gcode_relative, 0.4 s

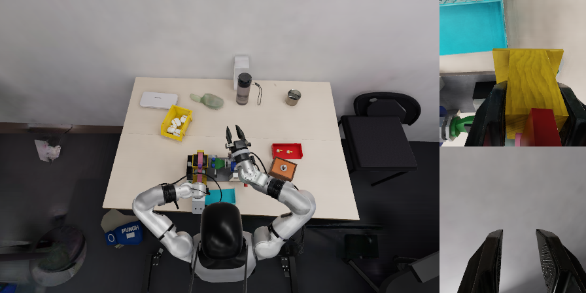R 380 -48 383, 97 23 5, -23 96 13, 29. L 228 96 106, 21 8 -97, 4 100 9, 32. Camera 2 0 1058, 41 0 -91, -4 -100 -2

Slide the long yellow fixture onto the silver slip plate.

T1 G91 G1 X0.0 Y0.0 Z0.0 A0.0 B0.0 C0.0 S29.8
T2 G91 G1 X-0.9 Y-5.8 Z-1.5 A-0.1 B0.1 C0.0 S1.2
